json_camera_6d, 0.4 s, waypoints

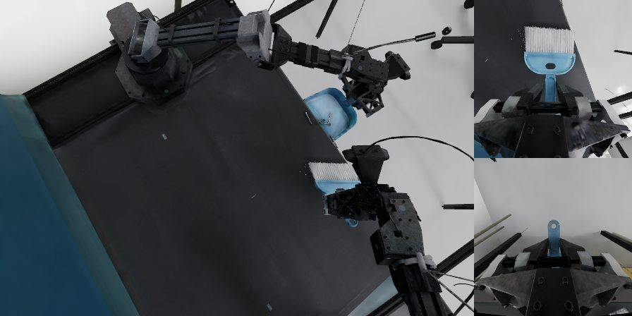R 368 -183 890, 10 11 99, 53 84 -15, 22. L 267 112 679, 1 16 99, 100 -3 -1, 24. Camera 792, 0 -18 -98
{"right": {"position": [0.368, -0.183, 0.890], "rotation": [0.845, -0.534, -0.023, 0.526, 0.838, -0.147], "gripper": 0.022}, "left": {"position": [0.267, 0.112, 0.679], "rotation": [-0.026, -0.986, 0.162, 1.000, -0.028, -0.006], "gripper": 0.024}}

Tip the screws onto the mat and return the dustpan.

{"right": {"position": [0.367, -0.173, 0.882], "rotation": [0.858, -0.513, -0.027, 0.504, 0.851, -0.148], "gripper": 0.000}, "left": {"position": [0.266, 0.107, 0.675], "rotation": [-0.028, -0.989, 0.148, 1.000, -0.028, -0.003], "gripper": 0.000}}
